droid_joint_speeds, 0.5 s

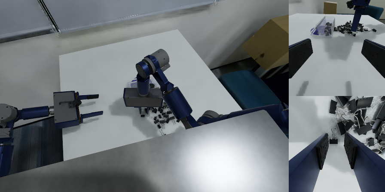R joints -71 110 64 -95 -12 120 41, 400 -83 40, 2 -1 -100, -27 -96 1, 27. L joints -94 -86 98 -103 -70 81 69, 464 124 85, 11 -93 -35, -99 -12 0, 86. Torso joints 495. Base. Head -14 58. Camera 117 -14 655, 51 -13 -85, -24 -97 0

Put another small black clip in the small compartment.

[-0.04, 0.02, -0.02, 0.00, -0.02, 0.00, 0.05, 0.70, 0.00, 0.00, 0.00, 0.00, 0.00, 0.00, 0.00, 0.00, 0.000, 0.000, 0.000, 0.000, 0.00, 0.00]
